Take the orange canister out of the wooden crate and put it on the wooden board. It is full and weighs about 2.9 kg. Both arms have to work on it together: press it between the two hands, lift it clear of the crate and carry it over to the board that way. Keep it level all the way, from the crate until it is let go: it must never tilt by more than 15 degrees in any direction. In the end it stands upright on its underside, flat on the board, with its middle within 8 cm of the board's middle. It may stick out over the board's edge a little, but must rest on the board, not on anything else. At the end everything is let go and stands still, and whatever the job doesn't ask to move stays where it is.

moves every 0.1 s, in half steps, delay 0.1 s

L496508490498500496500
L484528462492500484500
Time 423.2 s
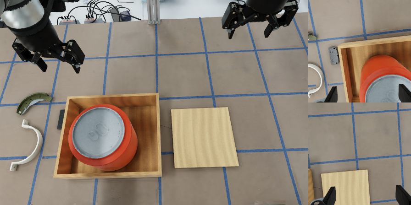C566 R558606344506600508600495495089 L433612325496600495600504493089

L472556424486498466500
L466582384482496444500
L472600354484494424500
L488606344492488410500
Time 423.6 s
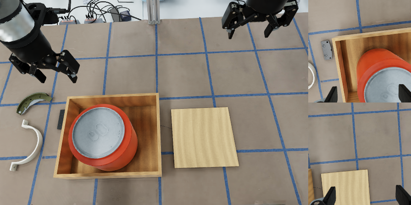C566 R558606344506600508600495495089 L429618318508599489599491494089

L506602352504482404500
L522590376516478406500
L530572408522474418500
L528552440522478438500
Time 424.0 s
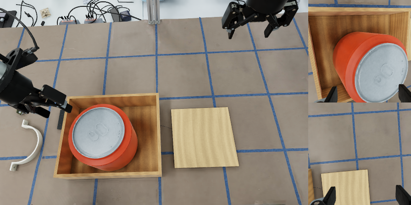C566 R558606344506600508600495495089 L429631299545588490589454500089

L520532466518482460500
L512518484512490478500
L506508492506494488500
L502504496504498494500
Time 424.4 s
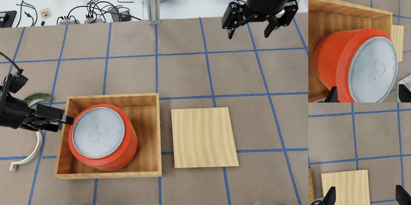C566 R558606344506600508600495495089 L432636294563578500578437502089

hold
hold
hold
hold
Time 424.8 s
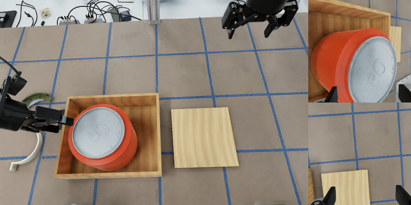C566 R558606344506600508600495495089 L432636293564576502576436502089

R486506500500500502500
R446526498504500510500
R388552492506498522500
R318582480508498538500
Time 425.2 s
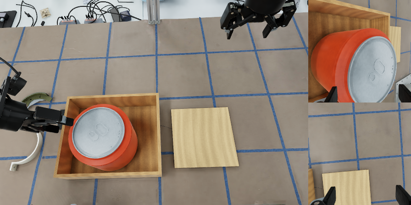C566 R556607344504600508600496495089 L432636293565576502576435501089

R254602456510496552500
R292584458508496544500
R258592428506496552500
R236592392502492560500
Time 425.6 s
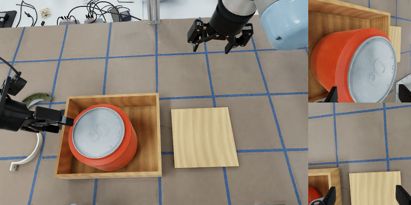C566 R532617341487598512599514496089 L432636293564576502576435501089

R286574406500494548500
R266574368496490556500
R332550396494492540500
R314552362492490546500
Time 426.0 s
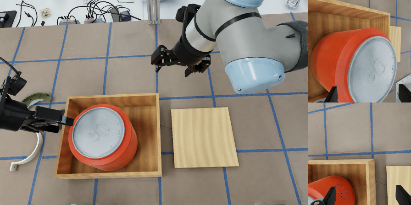C566 R504627329465593512594535499089 L432636293564576502576436502089

R310548332488488550500
R348538360490490540500
R354532344486488540500
R378524352486488536500
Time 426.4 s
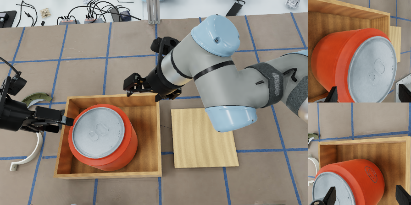C566 R482633312448585506585552501089 L432636293564576502576436501089

R404518374488490530500
R434512408492492522500
R462506442494496512500
R480502468496498506500
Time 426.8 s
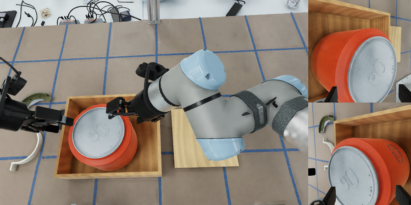C566 R470636297437578500578563502089 L432636293564576502576436501089

R490500484
R496500492
R498500496
hold
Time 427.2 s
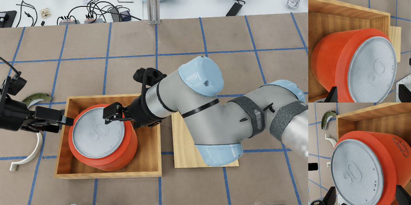C566 R468636294436577498577564502089 L432636293564576502576436501089

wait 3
R500510500 L500510500
R500522500 L500522498
R500534498 L500534498
R500542498 L498540496
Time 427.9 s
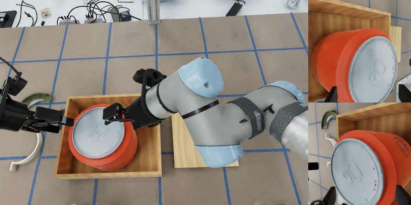C566 R468637294436577498577564502089 L432637293564576502576436501089

R498546498 L498544496
R498546498 L498544496
R498538498 L498536498
R498536498 L500534498
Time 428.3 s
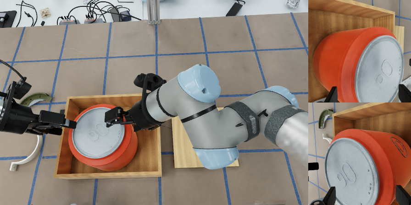C566 R468642294436577498577564502089 L432642293565576502576435501089

R500532498 L500530498
R500532500 L500530498
R500526500 L500524498
R498524500 L502522500
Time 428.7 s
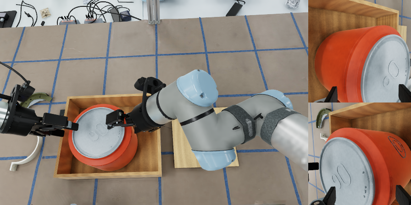C566 R468646294436577498577564502089 L432646293564576502576435501089

R498524500 L502522500
R498522500 L502520500
R498522500 L502520500
R498520500 L502518500
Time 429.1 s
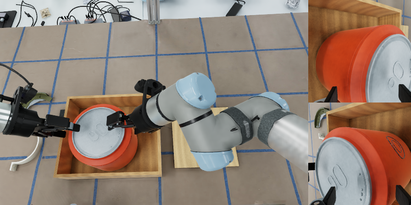C566 R467648293436577498577564502089 L432649293564576502576436501089

R496518500 L504516500
R496518500 L506514500
R494516500 L506512500
R494514500 L508512500
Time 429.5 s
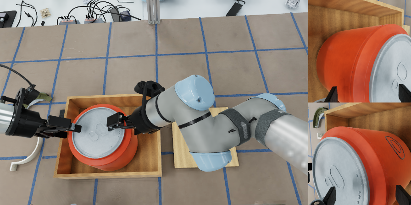C566 R467650293436577498577564502089 L432650293564576502576436501089

R494512500 L506510500
R496512500 L506510500
R496512500 L506508498
R496510500 L506508498
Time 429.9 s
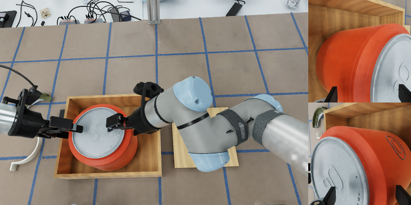C566 R466651293436577498577564502089 L433652293564576502576436501089

R496510500 L506508500
R496508500 L506506500
R494506500 L508504500
R494506500 L508502500
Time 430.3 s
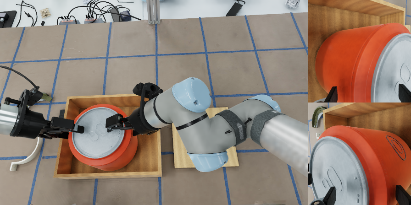C566 R466652293436577498577564502089 L433652293564576502576436501089

R494504502 L508502500
R492502502 L508500500
R494500502 L506500500
R494500502 L506500500
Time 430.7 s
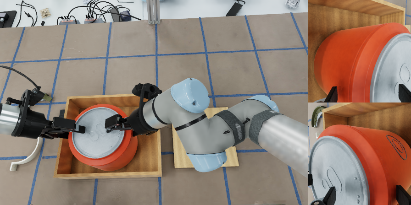C566 R465653293436577498577564501089 L434653293564576502576436501089

R494500502 L506500500
R494500502 L504500500
R494500502 L504500500
R496500502
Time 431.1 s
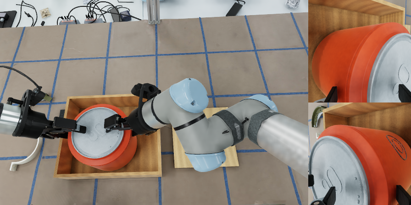C566 R465653293436577498577564501089 L435653293564577502577436501089

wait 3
R496498502 L504498500
R494494502 L506498500
R494490500 L506494500
R492484500 L508492500
R492480500 L508486500
R492474500 L508482500
R492470502 L506478500
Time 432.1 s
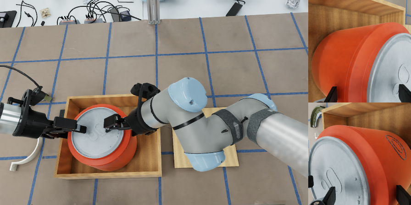C566 R464652293437578498578563501089 L435652293564577502577436501089

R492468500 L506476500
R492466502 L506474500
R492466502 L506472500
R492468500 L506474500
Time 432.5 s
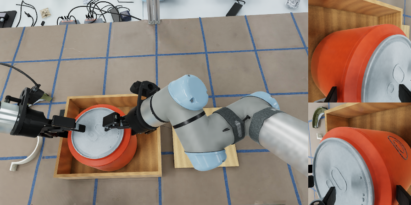C566 R464650293437577498577563501089 L435650293564577502577436501089

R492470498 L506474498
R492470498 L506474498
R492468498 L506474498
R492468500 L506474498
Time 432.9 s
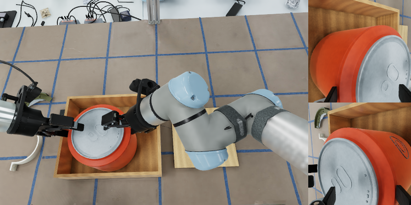C566 R464647293437578498578563501089 L435647293564577502577436501089

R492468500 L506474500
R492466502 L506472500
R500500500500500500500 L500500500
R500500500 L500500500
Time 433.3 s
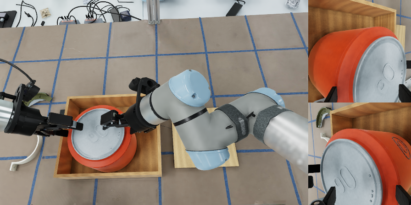C566 R464645293436577498577564501089 L435644293564576502576436502089

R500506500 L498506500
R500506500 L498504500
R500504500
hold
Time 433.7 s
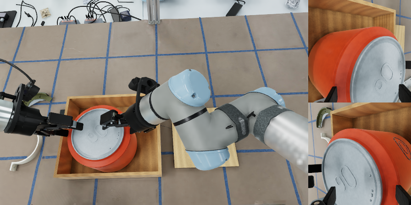C566 R464645293437577498577563501089 L435644293564576502576435501089

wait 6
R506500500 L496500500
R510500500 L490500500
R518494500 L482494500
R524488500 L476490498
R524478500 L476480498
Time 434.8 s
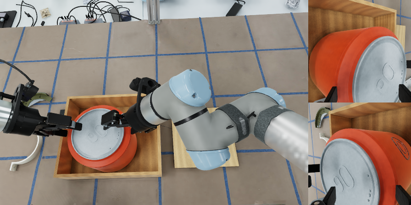C566 R465645293437578498578563501089 L434645293564576502576436501089

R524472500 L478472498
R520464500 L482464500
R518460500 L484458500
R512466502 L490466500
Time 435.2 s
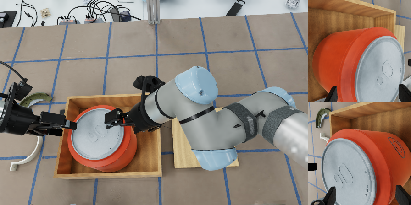C566 R468642293437578498578563500089 L432642292565576502576435502089

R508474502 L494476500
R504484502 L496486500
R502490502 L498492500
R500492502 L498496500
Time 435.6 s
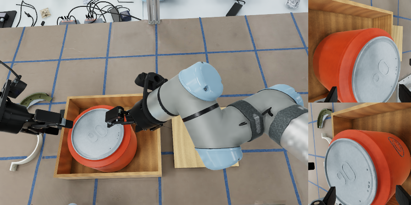C566 R469639293437578498578563500089 L430639292565576502576435502089

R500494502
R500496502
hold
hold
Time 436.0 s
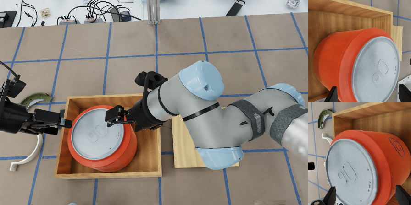C566 R469639293437578498578563501089 L430638292564576502576436501089

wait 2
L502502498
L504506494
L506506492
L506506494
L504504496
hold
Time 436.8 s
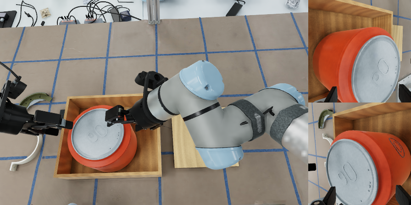C566 R469639293437577498577563501089 L431639292564576502576436501089

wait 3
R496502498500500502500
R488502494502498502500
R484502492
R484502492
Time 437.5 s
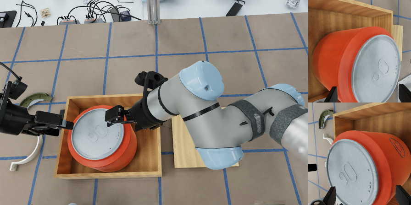C566 R469639293436577498577564501089 L431639292564576502576436501089

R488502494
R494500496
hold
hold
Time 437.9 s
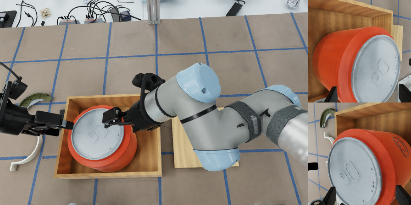C566 R467639292436577498577564502089 L431639292564576502576436501089

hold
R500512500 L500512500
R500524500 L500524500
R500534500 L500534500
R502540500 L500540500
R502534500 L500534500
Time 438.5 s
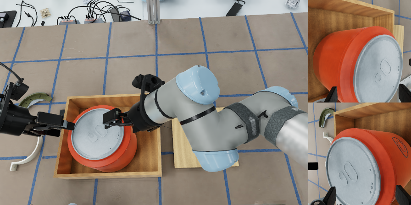C566 R467641292436577498577564502089 L431641292564576502576436501089

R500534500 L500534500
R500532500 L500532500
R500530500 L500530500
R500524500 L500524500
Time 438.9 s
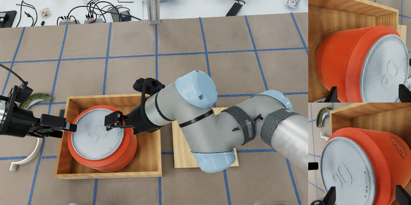C566 R467645292436577498577564502089 L431645292564576502576436501089

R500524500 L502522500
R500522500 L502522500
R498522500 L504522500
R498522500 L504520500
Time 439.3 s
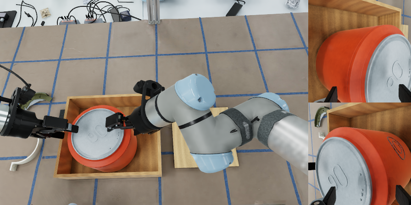C566 R467648292436577498577564502089 L431648292564576502576436501089

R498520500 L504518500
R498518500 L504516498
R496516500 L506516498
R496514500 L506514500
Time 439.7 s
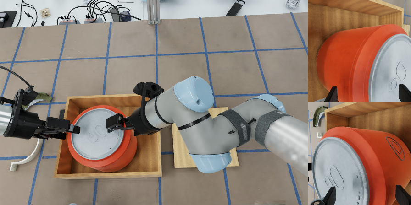C566 R467650292436577498577564502089 L431650292564576502576436501089

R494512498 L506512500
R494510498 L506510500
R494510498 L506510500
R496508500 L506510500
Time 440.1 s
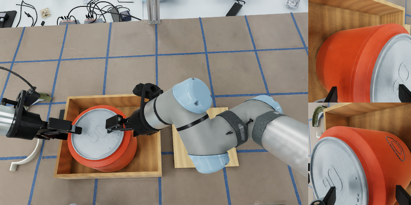C566 R466651292436577498577564502089 L432651292564576502576436501089

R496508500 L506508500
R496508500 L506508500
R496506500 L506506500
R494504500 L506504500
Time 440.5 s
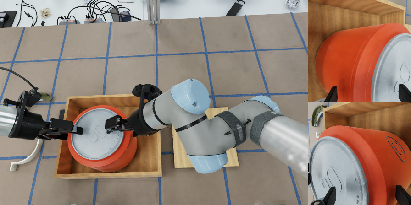C566 R465652292436577498577564502089 L433652292564576502576436501089

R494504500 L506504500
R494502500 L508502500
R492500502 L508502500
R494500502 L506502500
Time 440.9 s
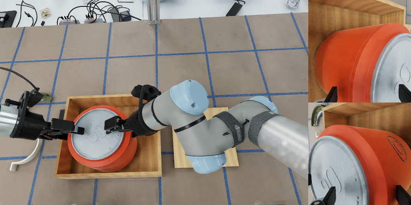C566 R465653292436577498577564502089 L434653292564576502576436501089

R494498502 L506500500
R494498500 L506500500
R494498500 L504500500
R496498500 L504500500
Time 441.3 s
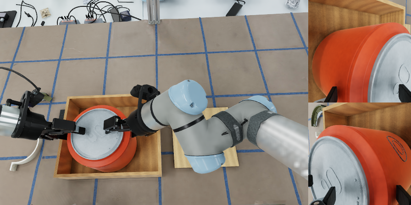C566 R464653292436577498577564502089 L434653292564576502576436501089

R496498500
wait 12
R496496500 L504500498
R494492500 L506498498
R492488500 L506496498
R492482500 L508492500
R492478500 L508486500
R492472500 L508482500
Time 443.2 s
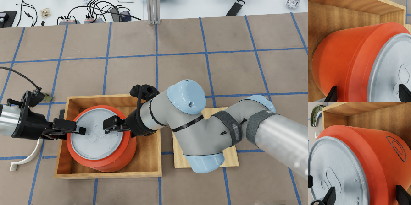C566 R464653292437578498578563501089 L434653292564577502577436501090

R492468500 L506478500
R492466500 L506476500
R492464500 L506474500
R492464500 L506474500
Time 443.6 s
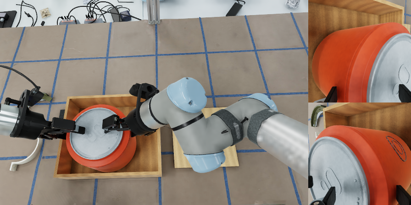C566 R464651292437578498578563501089 L435651292564577502577436502089

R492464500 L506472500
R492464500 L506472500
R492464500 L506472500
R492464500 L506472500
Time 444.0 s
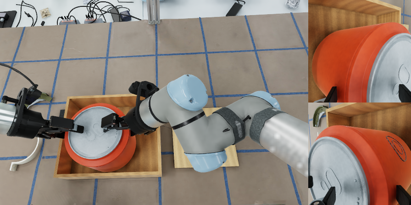C566 R464648292437578498578563501089 L435648292564577502577436502089

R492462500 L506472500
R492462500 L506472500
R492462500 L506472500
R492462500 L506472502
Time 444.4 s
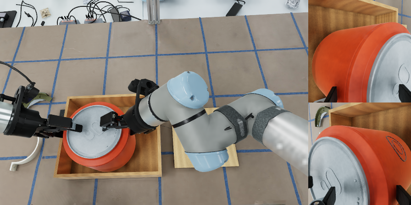C566 R464646292437578498578563501089 L435645292564577502577436502089

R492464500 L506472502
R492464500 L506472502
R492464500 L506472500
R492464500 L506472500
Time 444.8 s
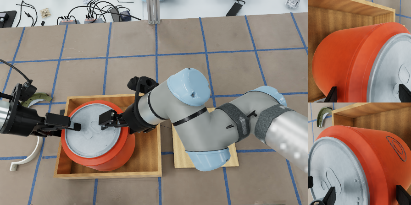C566 R464642292437578498578563501089 L435642292564577502577436502089

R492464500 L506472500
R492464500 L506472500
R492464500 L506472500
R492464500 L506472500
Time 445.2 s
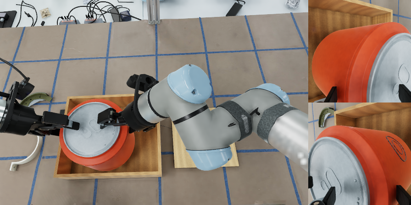C566 R464640292437578498578563501089 L435640292564577502577436502089

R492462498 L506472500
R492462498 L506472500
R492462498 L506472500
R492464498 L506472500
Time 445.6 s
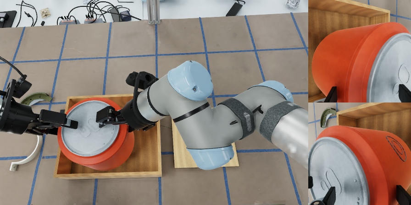C566 R464637292437578498578563501089 L435637292564577502577436502089

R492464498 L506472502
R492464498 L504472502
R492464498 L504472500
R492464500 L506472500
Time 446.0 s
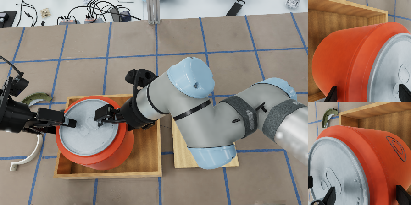C566 R464634292437578498578563501089 L435634292564577502577436502089

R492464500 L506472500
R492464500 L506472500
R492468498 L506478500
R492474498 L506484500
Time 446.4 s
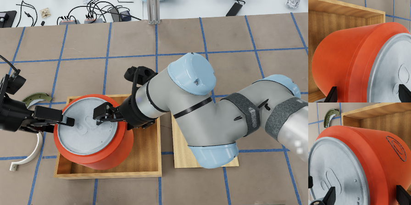C566 R464631292437578498578563501089 L435631292564577502577436502089

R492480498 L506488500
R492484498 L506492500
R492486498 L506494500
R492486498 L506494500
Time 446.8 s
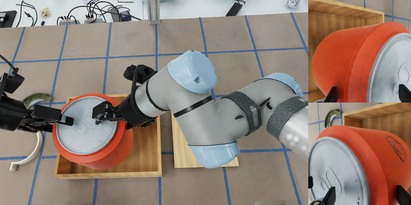C566 R464630292437578498578563501089 L435630292564577502577436502089

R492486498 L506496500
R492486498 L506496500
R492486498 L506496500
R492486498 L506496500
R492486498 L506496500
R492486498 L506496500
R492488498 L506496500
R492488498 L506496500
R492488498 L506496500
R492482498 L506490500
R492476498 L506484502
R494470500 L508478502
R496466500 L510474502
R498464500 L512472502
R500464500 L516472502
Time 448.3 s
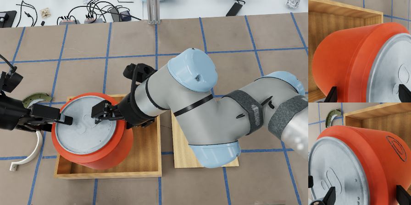C566 R464628292437578498578563501089 L435628292564577502577436502089

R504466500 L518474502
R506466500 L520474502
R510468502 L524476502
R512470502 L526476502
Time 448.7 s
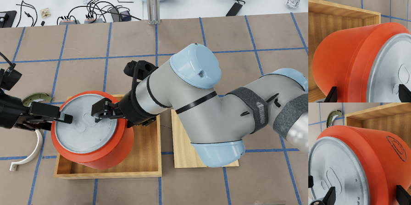C566 R465626292437578498578563501089 L436626292564577501577436502089

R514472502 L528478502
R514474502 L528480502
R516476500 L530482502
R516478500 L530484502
